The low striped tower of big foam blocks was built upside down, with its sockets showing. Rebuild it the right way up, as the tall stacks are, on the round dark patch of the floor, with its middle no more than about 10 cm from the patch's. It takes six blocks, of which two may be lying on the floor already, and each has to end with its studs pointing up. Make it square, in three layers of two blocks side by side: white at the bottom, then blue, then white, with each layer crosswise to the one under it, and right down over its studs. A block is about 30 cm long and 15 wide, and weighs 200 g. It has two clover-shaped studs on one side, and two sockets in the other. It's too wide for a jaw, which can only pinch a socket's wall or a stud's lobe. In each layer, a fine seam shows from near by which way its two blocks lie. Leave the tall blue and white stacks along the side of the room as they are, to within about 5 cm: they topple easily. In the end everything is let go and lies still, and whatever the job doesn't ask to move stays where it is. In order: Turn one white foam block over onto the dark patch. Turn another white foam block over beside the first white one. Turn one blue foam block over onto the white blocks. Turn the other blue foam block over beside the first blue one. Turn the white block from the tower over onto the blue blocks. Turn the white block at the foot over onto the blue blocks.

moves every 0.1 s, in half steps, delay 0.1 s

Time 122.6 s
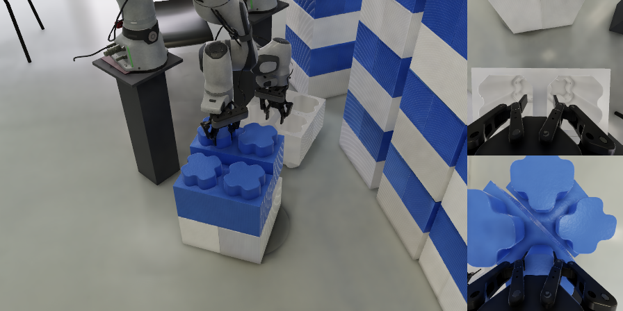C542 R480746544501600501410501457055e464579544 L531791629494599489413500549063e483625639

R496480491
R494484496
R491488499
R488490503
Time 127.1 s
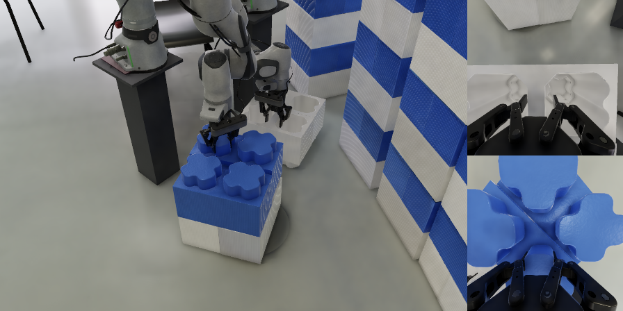C542 R479754543501600501410501457055e463588539 L530796630492599490414499550063e484630640

R500524500500496500528 L507504486499498496460
R500520500500496500528 L507502486499498496460
R500516500500496500520 L504500490499498496460
R499516498500498500511 L503500490499498496461
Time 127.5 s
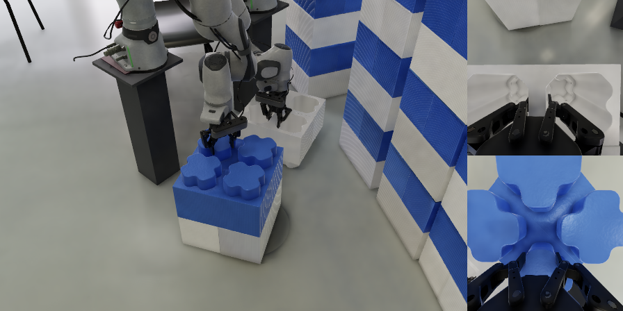C542 R479756543501600501410501457075e463590539 L531797630492599489413498550034e486630639

R497516499 L501500493499498496470
R497514499 L501500493499498498472
R496510500e505508502 L501500493499498498472
R497506499 L502500495500498500473
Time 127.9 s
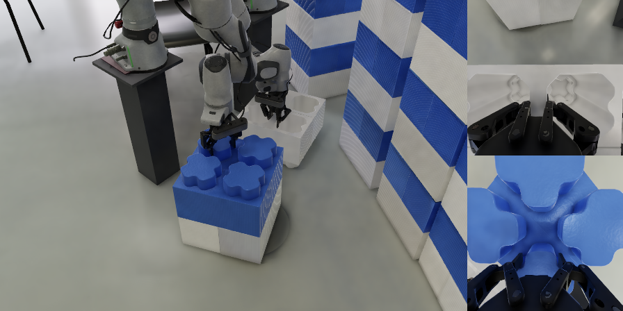C542 R480757543501600501410502456082e463592538 L531797629494599489413500550027e487630638

L502500495
hold
R500496500
R501496502
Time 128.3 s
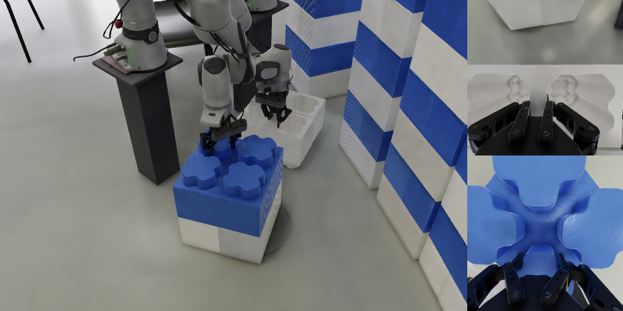C542 R479758543501600501410502456082e463592538 L531797628494599489413500549027e487630638

R501478502 L497490503
R501462502 L497480503
R499430503 L497464503
R497402503 L497448503
